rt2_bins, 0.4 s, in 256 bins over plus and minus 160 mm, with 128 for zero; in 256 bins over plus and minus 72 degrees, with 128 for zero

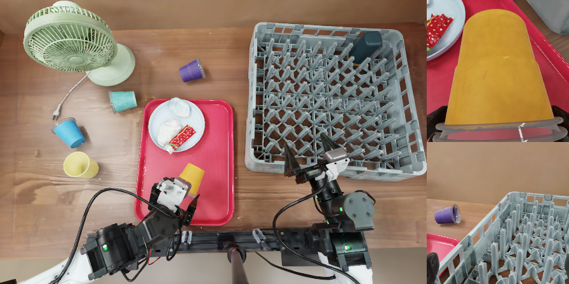R 239 -199 194, 96 26 -4, 26 -97 -2, 94. L 139 114 98, 64 -43 -64, -52 -85 6, 77. Camera 65 30 783, 30 0 -96, -2 -100 -1

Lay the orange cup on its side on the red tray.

0 128 128 128 128 128 128 0 127 127 128 128 128 128 53
